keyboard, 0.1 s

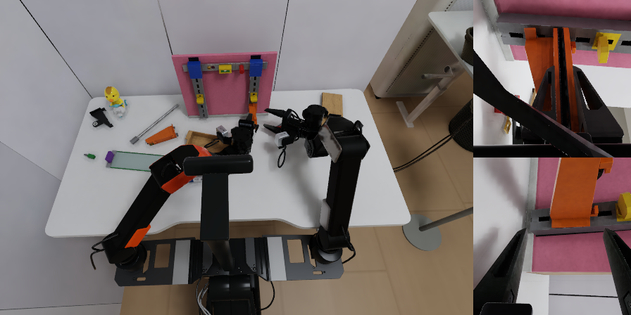R 104 728 580, -87 12 48, 0 -97 25, 67. L 41 710 571, 22 10 97, -1 -99 11, 16. Camera 806, -1 87 49, 100 1 0

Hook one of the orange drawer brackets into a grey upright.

L> f1 i1 x15
